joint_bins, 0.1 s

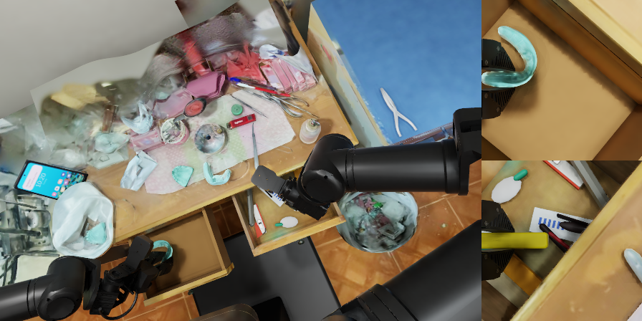R joints 104 -100 -65 -135 -102 51 -38, 191 -286 -55, 1 1 -100, 64 -77 0, 22. L joints 84 124 32 -139 100 29 45, 165 178 -78, 7 -8 -99, -77 -64 0, 22. Camera 178 -237 769, 22 9 -97, -36 -92 -16

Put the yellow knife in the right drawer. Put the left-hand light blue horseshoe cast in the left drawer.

128 128 128 128 129 128 128 0 129 128 128 129 128 128 128 0
